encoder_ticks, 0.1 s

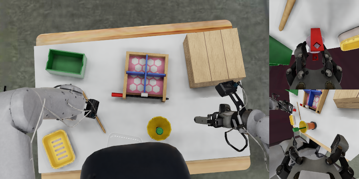R joints -120 -32 105 -119 -1 -4 56, 279 -254 190, 26 63 -73, 22 -77 -60, 120. L joints -9 -86 74 -83 21 -12 -27, 360 252 31, 7 27 -96, -96 29 1, 46. Camera 186 -9 1345, 17 -1 -99, -8 -100 0
686,1679,3242,699,2042,1999,2685,120,1947,1065,2890,1105,2283,1911,1741,46

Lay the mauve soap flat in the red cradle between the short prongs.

686,1679,3242,699,2042,1999,2685,121,1961,1061,2891,1118,2285,1911,1742,34
